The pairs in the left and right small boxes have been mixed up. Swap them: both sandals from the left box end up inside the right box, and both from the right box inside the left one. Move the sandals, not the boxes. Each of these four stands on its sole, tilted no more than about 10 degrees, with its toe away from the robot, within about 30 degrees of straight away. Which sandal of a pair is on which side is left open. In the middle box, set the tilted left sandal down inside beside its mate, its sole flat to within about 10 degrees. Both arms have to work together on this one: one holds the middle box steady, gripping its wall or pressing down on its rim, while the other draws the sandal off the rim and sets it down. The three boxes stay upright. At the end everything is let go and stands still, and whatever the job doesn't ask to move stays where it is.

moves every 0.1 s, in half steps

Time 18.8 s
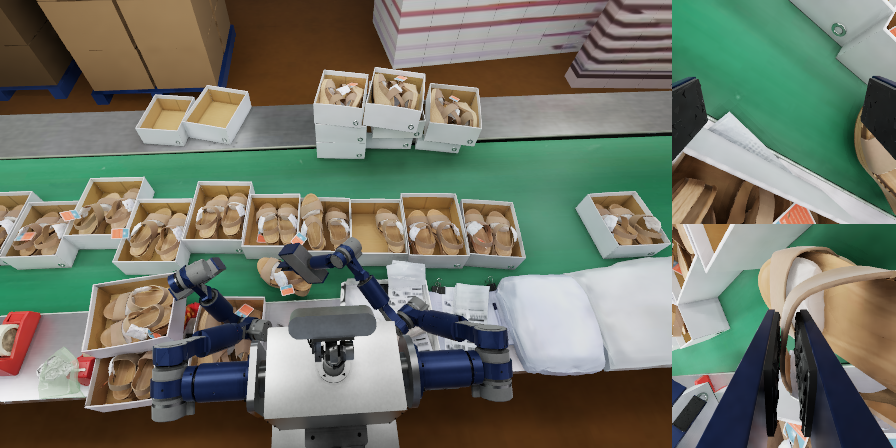C556 R445791400436571529562570466007e546773344 L388783388495587549580474554086e423778340

R500510500
R500510500
R500510500
R500510500
R500510500
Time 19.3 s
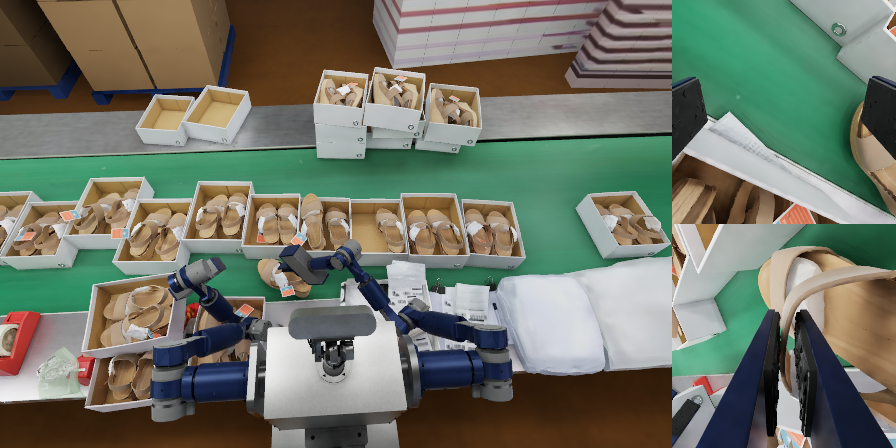C556 R445794400436571529562570466007e547774343 L388783388495587549580474554086e423778340

R500508500
R500508500
R500508500
R500508500
R500508500
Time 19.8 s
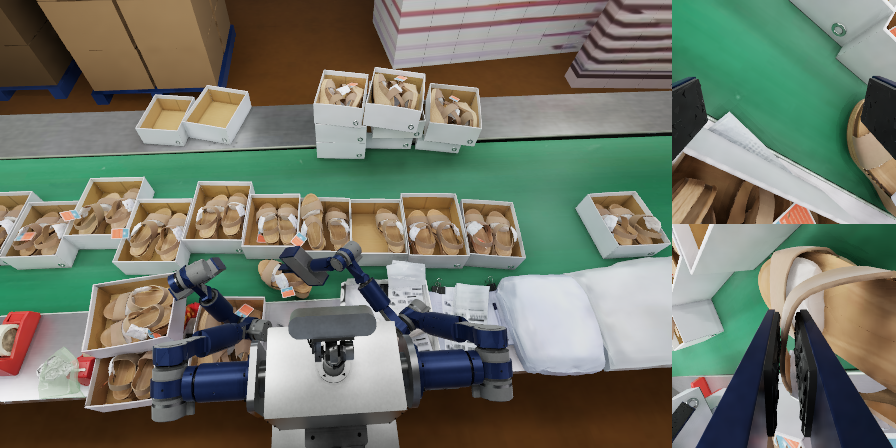C556 R445796400436571529562570466007e547775342 L388783388495587549580474554086e423778340

R500510498
R500508498
hold
hold
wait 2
R500500500500500500517
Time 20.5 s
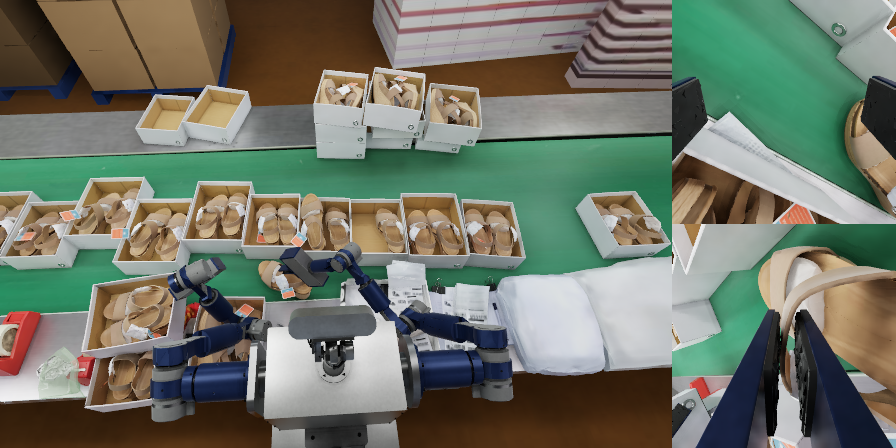C556 R445797400436571529562570466012e548776342 L388783388495587549580474554086e423778340

R500498500498500500517
R508490496500500500506
R514482493
R516478493
R516480493
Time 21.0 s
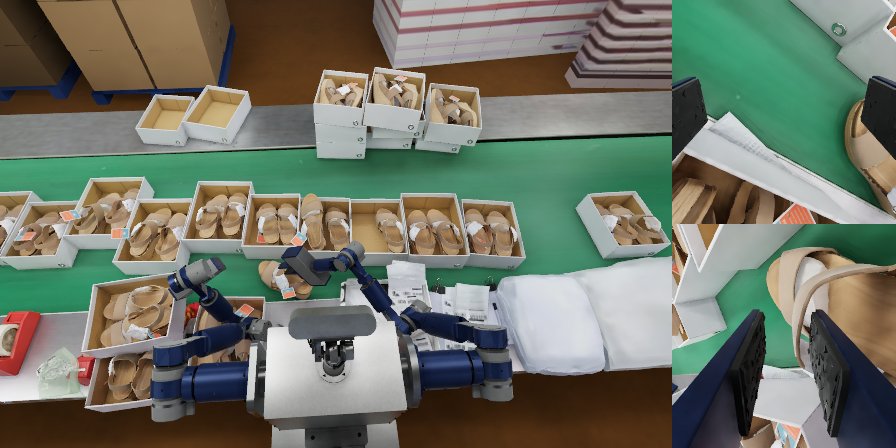C556 R447792399435570529562571467023e548776343 L388783388495587549580474554086e423778340

R518480493
R516484493
R510482497
R508476498
R506472498
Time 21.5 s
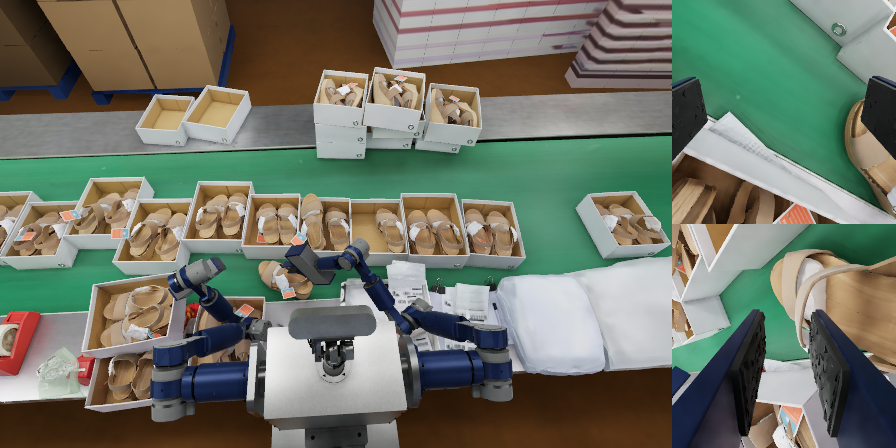C556 R450788397435570529562571467023e549776344 L388783388495587549580474554086e423778340

R506474496
R506474496
R506474498
R502486498
hold
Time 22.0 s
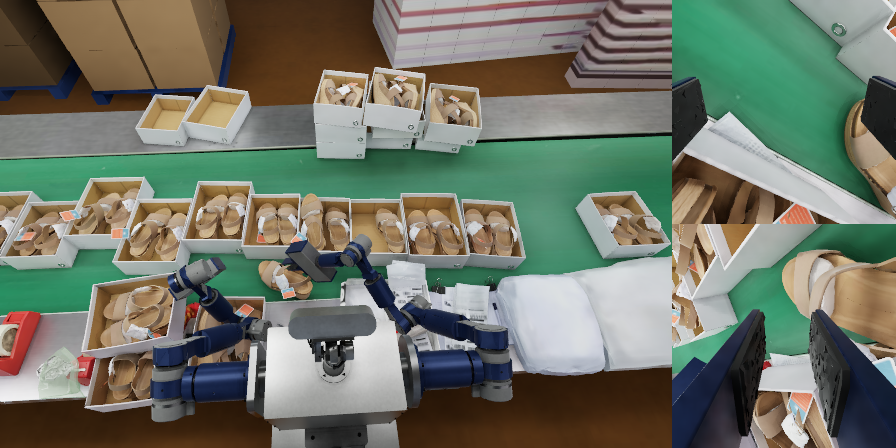C556 R452781397435570530562571467023e548773346 L388783388495587549580474554086e423778340

hold
hold
R511506513492506498500e500494506
R543524545478522493500e503486520
R582540577463540490500e508474535
R611544593447556489500e511464547
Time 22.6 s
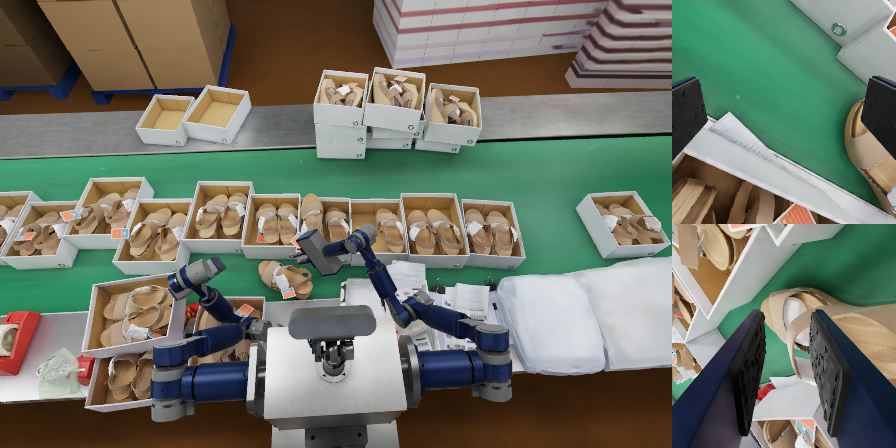C556 R464787408445580526554557439023e549769351 L388783388495587549580474554086e423778340

R627536588436566490500e513452555
R628518568434568494500e515446555
R618502545436564496500e517446551
R595486524444554499500e515448545
R566478510456542501500e512458533
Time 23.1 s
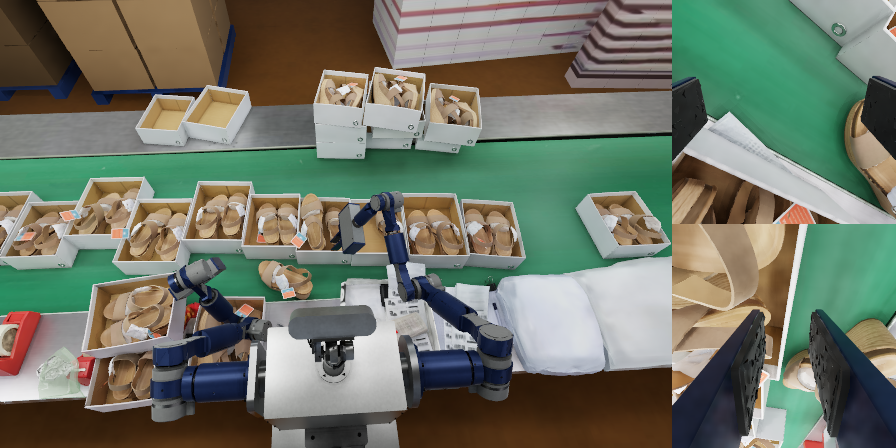C556 R494789421458591503507507400023e552756364 L388783388495587549580474554086e423778340

R536486502474524502500e507474518
R514494501490508501500e504490508
hold
hold
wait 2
R502510500500500500494
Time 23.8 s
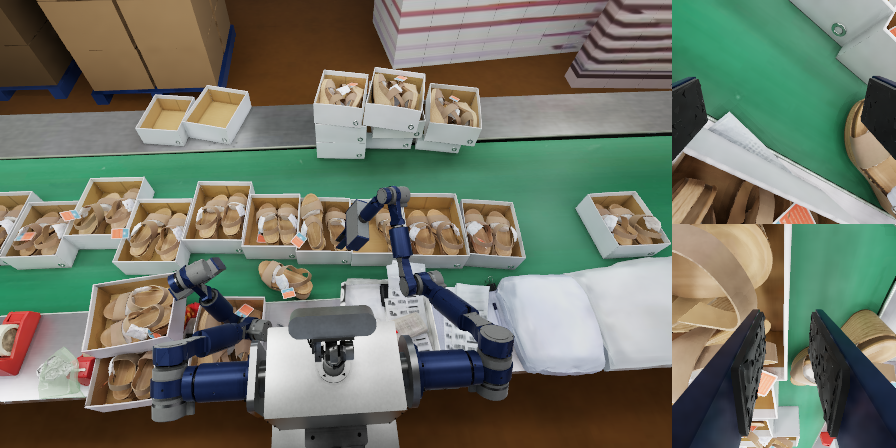C556 R497788421458591499500498400021e553754366 L388783388495587549580474554086e423778340

R504522500502500500494
R504526498
R502526498
R502522500
R504518500
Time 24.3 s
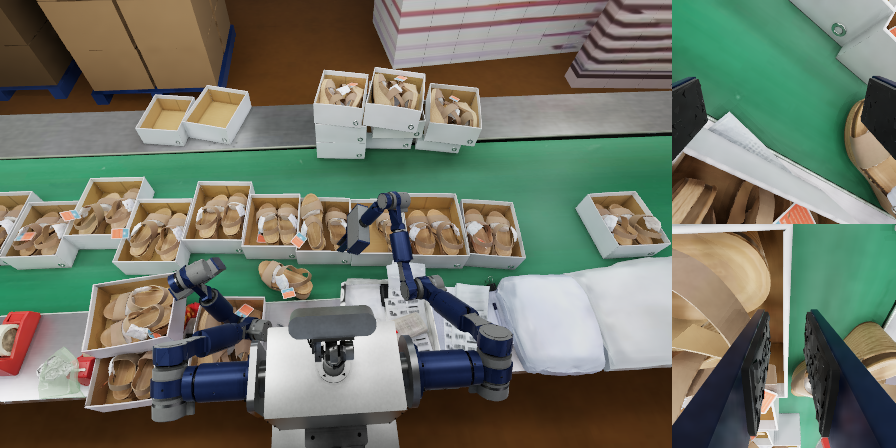C556 R498794421458591499500499400018e554757364 L388783388495587549580474554086e423778340

R504514498
R500514498
R500514500
R500512500
R500512500
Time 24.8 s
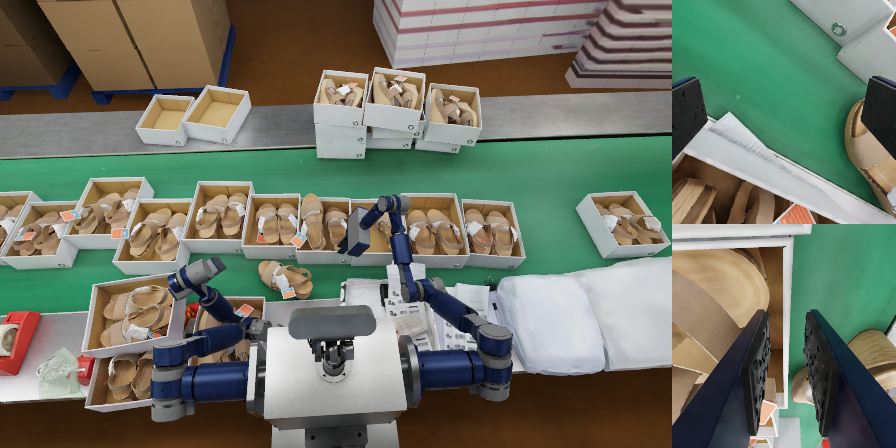C556 R498798421458591499499499400018e555759363 L388783388495587549580474554086e423778340

R500512500
R500510500
R500508500
R500508500
R500508500
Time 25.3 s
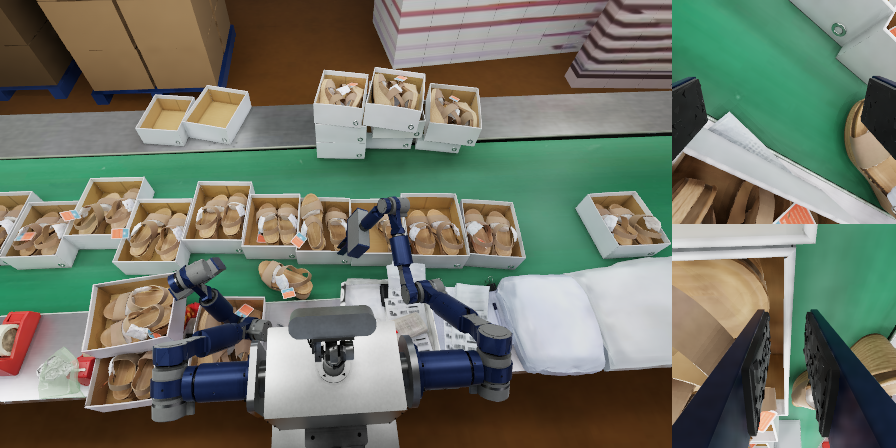C556 R498800421458591499499499400018e555760362 L388783388495587549580474554086e423778340

R500510500
R500510500
R500508500
R500508500
R500510500
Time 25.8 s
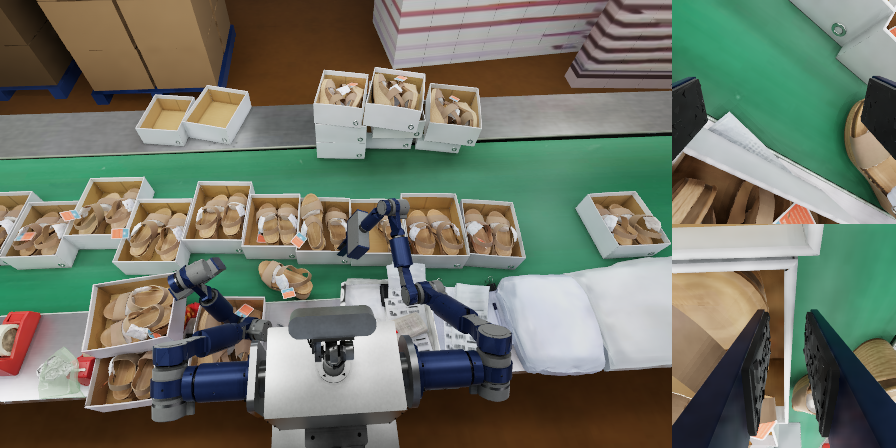C556 R498802421458591499499499400018e555761362 L388783388495587549580474554086e423778340

R500510500
R500506500
hold
hold
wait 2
R500500500502500500482 L500500502500500500460
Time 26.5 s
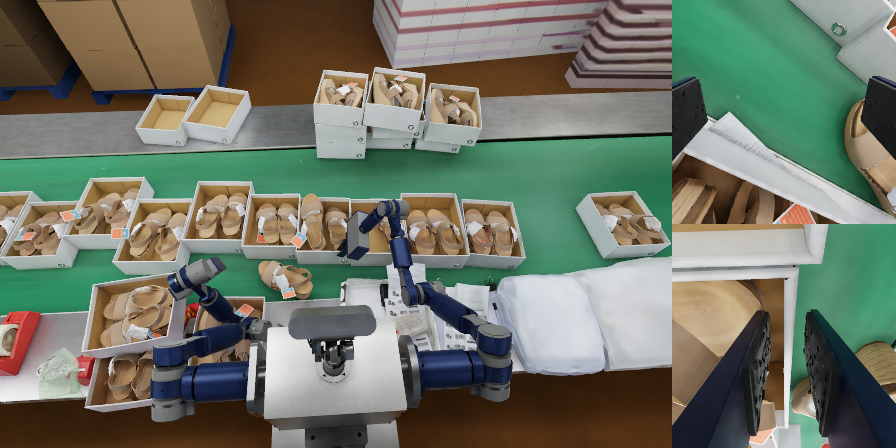C556 R498803421458591499500499400018e555762362 L388783388495587549580474554086e423778340

R500500500502500500482 L500500500500500500460
L500500500500500500466
L500500500500500500478
L500500500500500500491
hold
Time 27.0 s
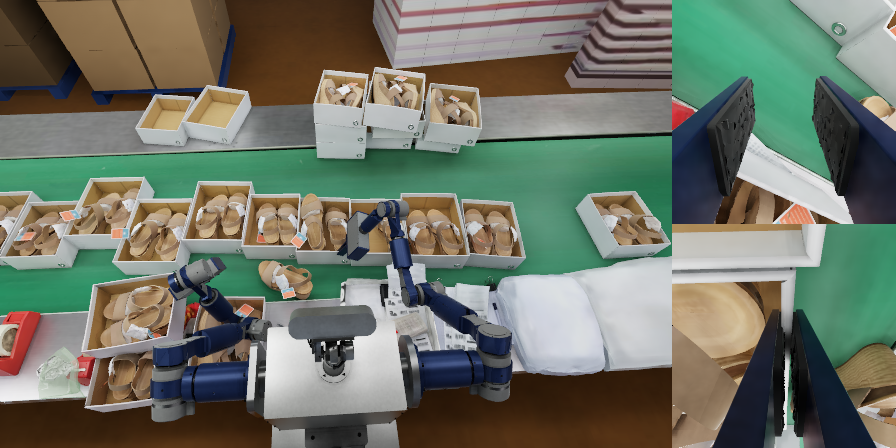C556 R498804421458591499500499400002e556762361 L388783388495587549580474554031e423778340

hold
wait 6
L505498512502504502500e502500500
L519494543504514506500e504500498
L541492581507526510500e508500496
L572490610513536511500e514502493
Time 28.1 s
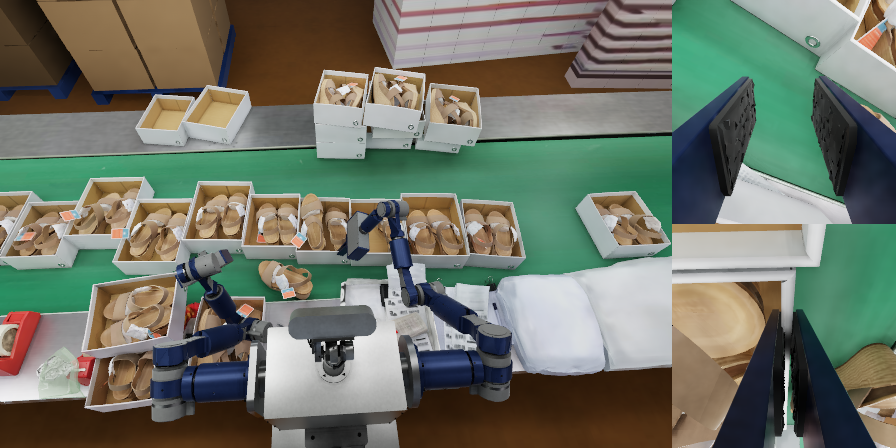C556 R498804421458591500500500400002e556763361 L395782400497584554588477541030e424778340

L611494627517544509500e517502491
L653500629518552505500e519502491
L687508619516554501500e519500491
L707514595514552493500e519500491
L716520567513550487500e519502489
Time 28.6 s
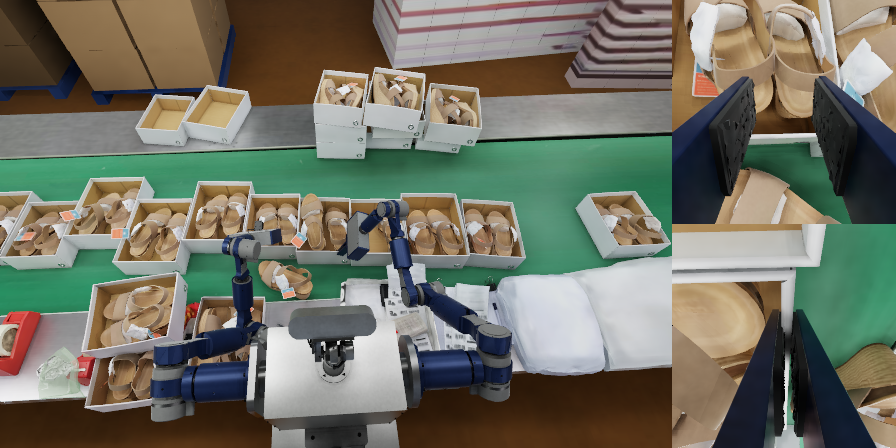C556 R498804421458591500500500400002e556763361 L442783431525575562596475491030e429778338

L706524538509542485500e517502489
L675524515505534484500e515502491
L632518500503524486500e512502493
L578512495500514492500e506502494
L528504498e502500498
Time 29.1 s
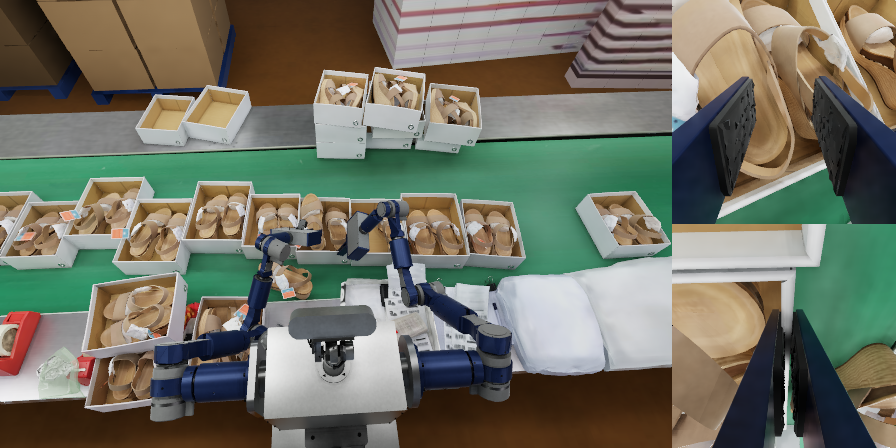C556 R498804421458591500500500400002e556763361 L477787434547568555588466467030e432779336

hold
hold
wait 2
L506524496e501510486
L523566485500500502500e502526464
L525574481e502526460
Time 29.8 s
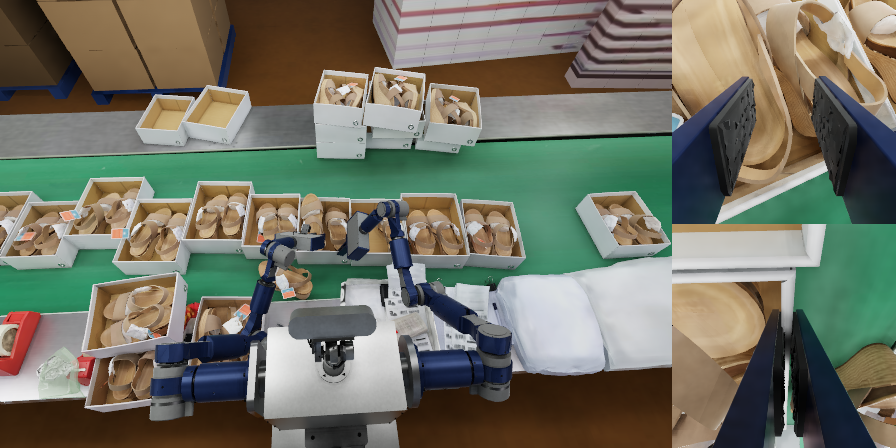C556 R498804421458591500500500400002e556763361 L481795433547569555588466467030e432781332

L511538489e501512482
L502510496
hold
hold
hold
L500500500498500502470
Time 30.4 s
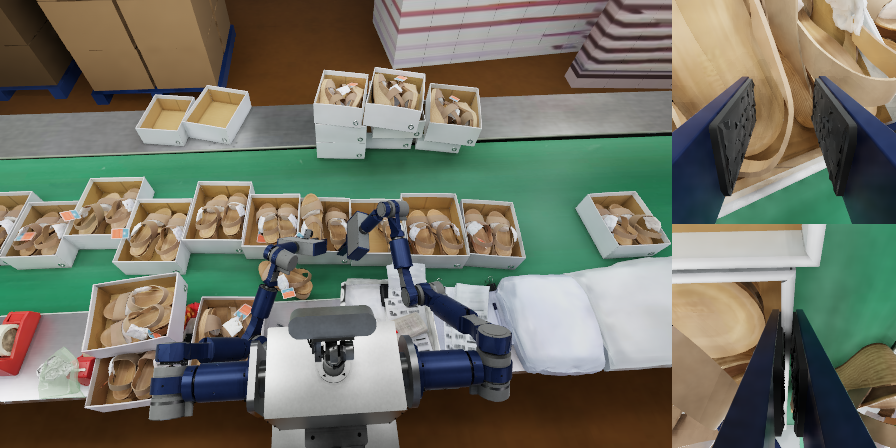C556 R498804421458591500500500400002e556763361 L482799431547569555588466467020e432783329

L500500500500500502470
L500498500500500500490
L498500500500500500491
L500500500500500500491
L502488498498500502491
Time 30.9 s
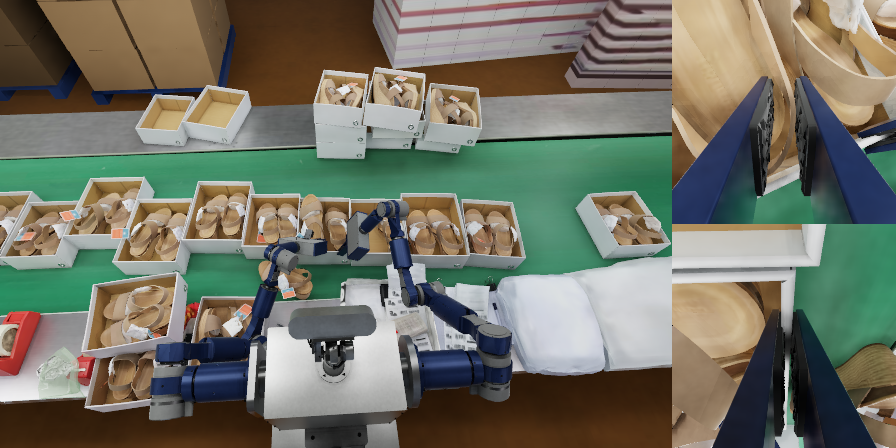C556 R498804421458591499501500400002e556763361 L482799431547569554588466467010e433783329

L500476498496500502491
L500472498494502502491
L502470500496502504491
L502470500496502504491
L502476498
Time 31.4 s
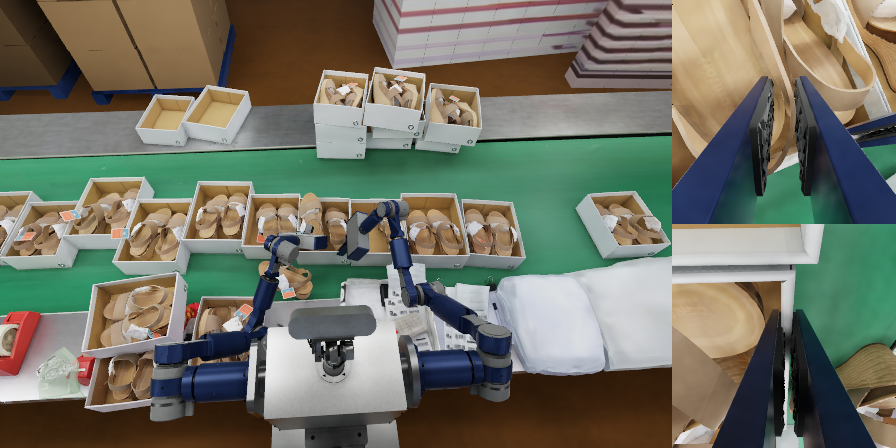C556 R498804420458591499501500400002e556763361 L482793430545574550589467469010e434778335

L500476498492504506491
L496474500483506509491
L498470502485506509491
L498470500485506509491
L496470500481508509491
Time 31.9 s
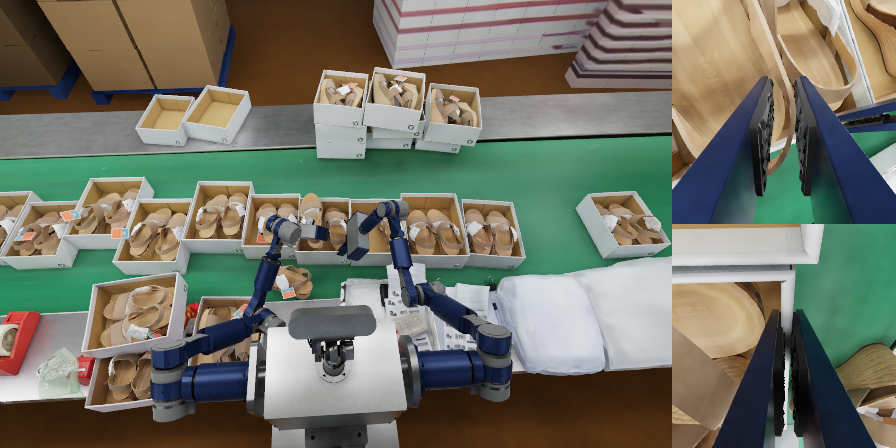C556 R498804420458591499501500400002e556763361 L481787430541584536590469470010e436765346

L498470500483506509491
L498472500485506509491
L496470500483506509491
L496470500485506509491
L498470500485506509491
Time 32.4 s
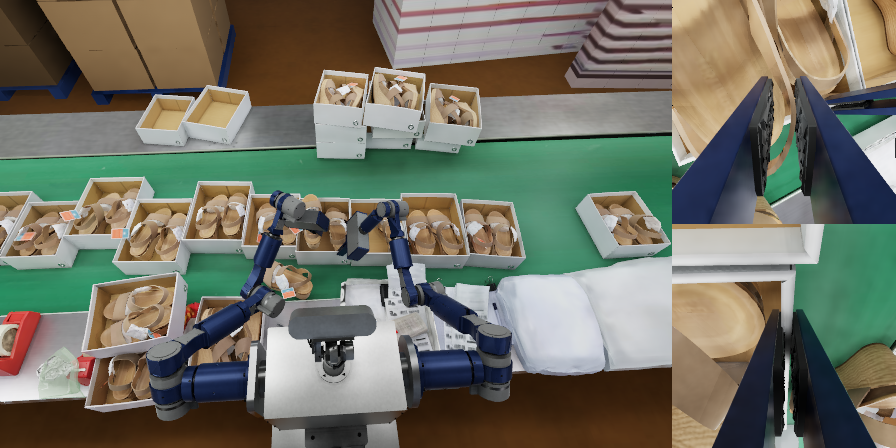C556 R498804420458591499501500400002e556763361 L480781429535591522591472471010e436750356

L496470500483506509491
L496472500484506507491
L498484500492504504491
L500494502
hold
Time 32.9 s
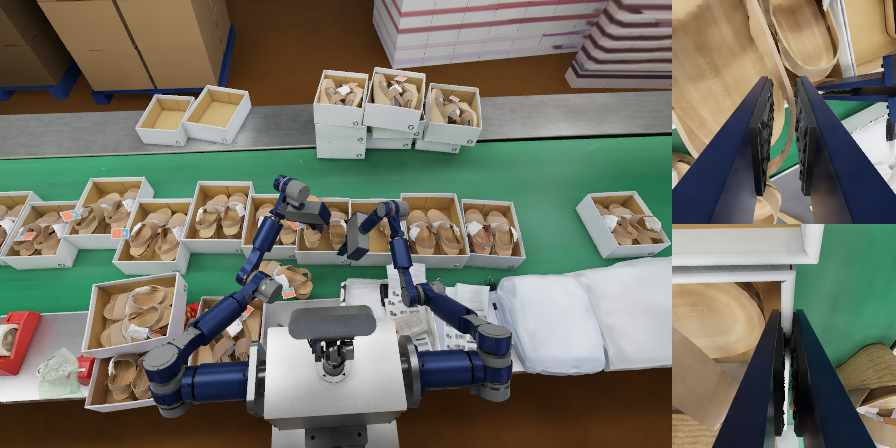C556 R498804420458591499501500400002e556763361 L480776429531594511592473471010e435736361

hold
hold
hold
L498516500502504498491e498518498
L494548500504506496491e492548492
L494556498502506496491e491552489
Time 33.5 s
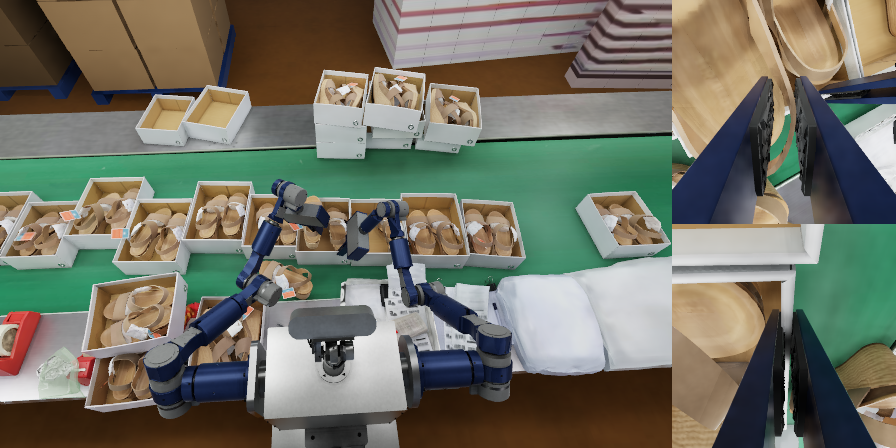C556 R498804420458591499501500400002e556763361 L479781429533594511590472467010e434740360

L496534496e496526494
L498506500
hold
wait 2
L502532504e498516496
L504590508500498498491e495546486
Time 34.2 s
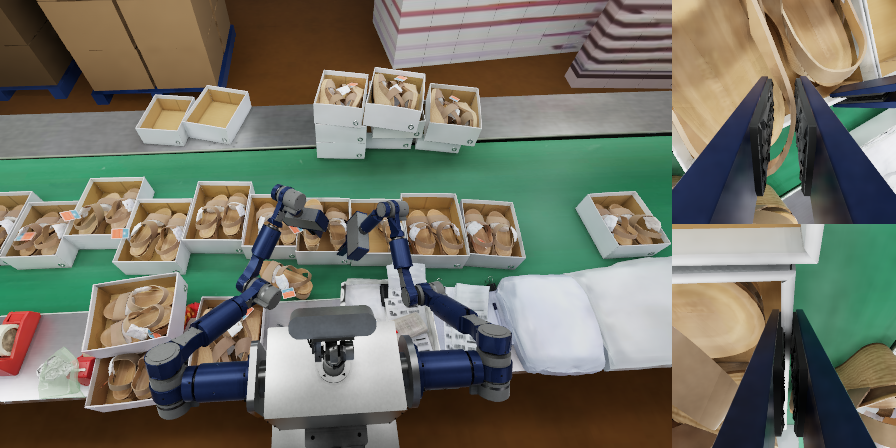C556 R498804420458591499501500400002e556763361 L479788430535593512590471466010e434745359

L504600506e493552482
L500552500e497526490
L498508502
hold
hold
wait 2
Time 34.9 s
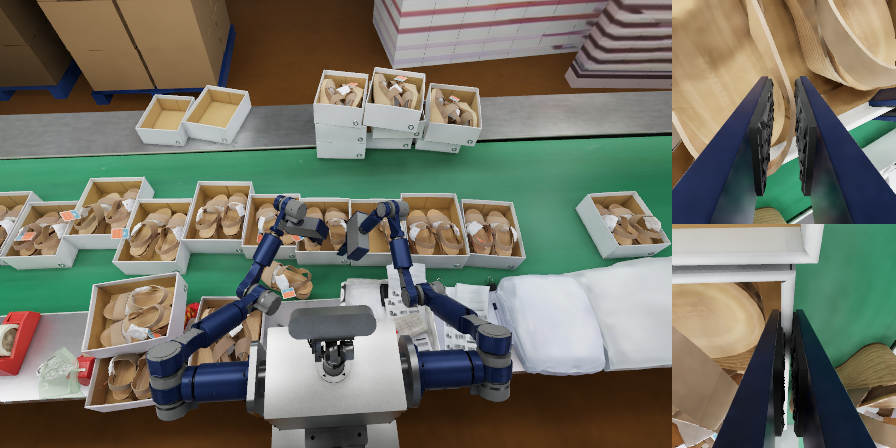C556 R498804420458591499501500400002e556763361 L479799430535593511590471467010e433751357

L500500500502500500521
L500498500502500500521
L500500498500500500508
hold
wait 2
L492472506e495480510
